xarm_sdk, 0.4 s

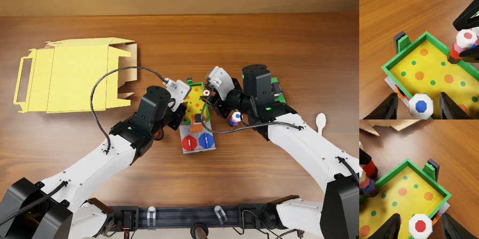R 357 -63 130, 48 62 -62, 79 -61 0, 40. L 333 22 128, 63 -47 -62, -61 -80 0, 39. Camera 61 29 791, 31 -1 -95, -2 -100 0
right.set_servo_cartesian([356.7, -63.3, 129.6, 179.8, -51.5, 52.3])
right.set_gripper_position(358)
left.set_servo_cartesian([333.4, 21.8, 128.4, -179.6, -51.9, -37.6])
left.set_gripper_position(349)

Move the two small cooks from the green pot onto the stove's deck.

right.set_servo_cartesian([356.6, -63.2, 129.4, 179.9, -51.6, 52.2])
right.set_gripper_position(350)
left.set_servo_cartesian([333.3, 19.3, 129.7, -179.6, -52.1, -37.6])
left.set_gripper_position(344)
